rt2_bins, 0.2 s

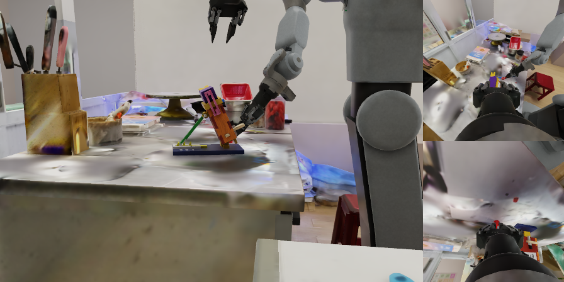R 398 -186 25, 55 33 -77, -51 86 0, 12. L 417 49 316, 29 -64 -71, -91 -42 0, 38. Camera 256 1110 236, 17 -97 -18, -99 -17 0

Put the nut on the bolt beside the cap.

0 128 128 128 128 128 128 255 128 128 128 128 128 128 159
